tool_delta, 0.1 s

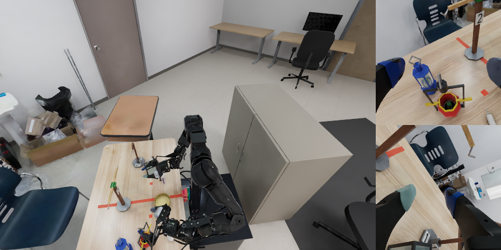R -273 934 610, -95 15 -27, -26 -84 48, 39. L -191 847 307, -94 19 29, 33 19 93, 100. Camera 1116, 0 66 75, 100 0 0

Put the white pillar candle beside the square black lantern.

R462476449510488534502 L501502501500500500500
